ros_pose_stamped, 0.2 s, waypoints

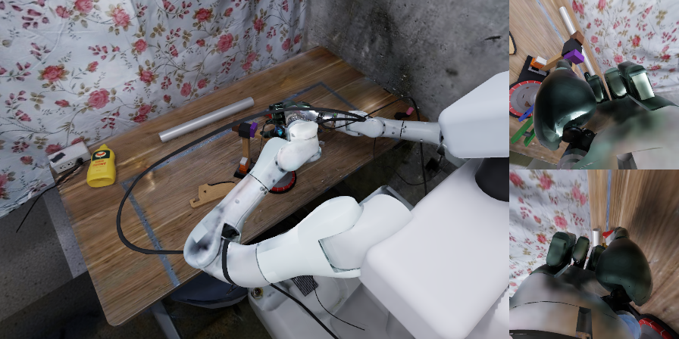R 621 -204 73, 70 -7 -71, -50 -76 -41, 45, tips 39 -130 245, 40 -189 246, 37 -138 147, 59 -137 142, 72 -143 123. L 491 37 267, 74 43 -51, 51 -86 2, 38, tips -35 147 232, -33 196 230, -9 153 138, 12 156 132, 27 165 118. Camera -57 482 1002, 47 -35 -81, -59 -80 0
right_pose: {position: {x: 0.6208, y: -0.2042, z: 0.0728}, orientation: {x: -0.864, y: 0.331, z: -0.367, w: 0.097}}
right_gripper: {position: 0.0451}
right_thumb: {thumb_x: 0.0395, thumb_y: -0.1299, thumb_z: 0.2451}
right_index: {index_x: 0.0404, index_y: -0.1890, index_z: 0.2463}
right_middle: {middle_x: 0.0368, middle_y: -0.1376, middle_z: 0.1465}
right_ring: {ring_x: 0.0591, ring_y: -0.1370, ring_z: 0.1419}
right_little: {little_x: 0.0725, little_y: -0.1431, little_z: 0.1230}
left_pose: {position: {x: 0.4911, y: 0.0373, z: 0.2665}, orientation: {x: -0.837, y: -0.236, z: -0.477, w: 0.124}}
left_gripper: {position: 0.0381}
left_thumb: {thumb_x: -0.0351, thumb_y: 0.1472, thumb_z: 0.2319}
left_index: {index_x: -0.0327, index_y: 0.1962, index_z: 0.2302}
left_middle: {middle_x: -0.0092, middle_y: 0.1530, middle_z: 0.1375}
left_ring: {ring_x: 0.0123, ring_y: 0.1556, ring_z: 0.1317}
left_little: {little_x: 0.0266, little_y: 0.1652, little_z: 0.1183}

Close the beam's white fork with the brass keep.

right_pose: {position: {x: 0.6160, y: -0.2005, z: 0.0756}, orientation: {x: -0.852, y: 0.395, z: -0.311, w: 0.146}}
right_gripper: {position: 0.0000}
right_thumb: {thumb_x: 0.0394, thumb_y: -0.1297, thumb_z: 0.2451}
right_index: {index_x: 0.0405, index_y: -0.1886, index_z: 0.2463}
left_pose: {position: {x: 0.4912, y: 0.0373, z: 0.2666}, orientation: {x: -0.837, y: -0.236, z: -0.478, w: 0.123}}
left_gripper: {position: 0.0412}
left_thumb: {thumb_x: -0.0348, thumb_y: 0.1481, thumb_z: 0.2317}
left_index: {index_x: -0.0325, index_y: 0.1954, index_z: 0.2300}
left_ring: {ring_x: 0.0123, ring_y: 0.1557, ring_z: 0.1315}
